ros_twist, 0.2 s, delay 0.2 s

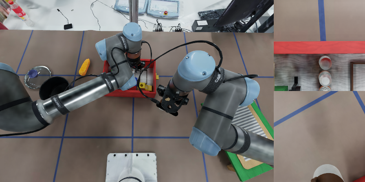R 364 -174 209, 1 0 -100, 49 87 1, 30. L 594 -9 90, 0 0 -100, -5 -100 0, 27. Camera 188 -20 788, 36 -1 -93, 0 -100 1

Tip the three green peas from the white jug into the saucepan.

right_twist: {linear: {x: 0.000, y: 0.000, z: 0.000}, angular: {x: 0.00, y: 0.00, z: 0.00}}
right_gripper: {position: 0.000}
left_twist: {linear: {x: -0.040, y: -0.021, z: 0.000}, angular: {x: -0.22, y: -0.21, z: -0.46}}
left_gripper: {position: 0.028}
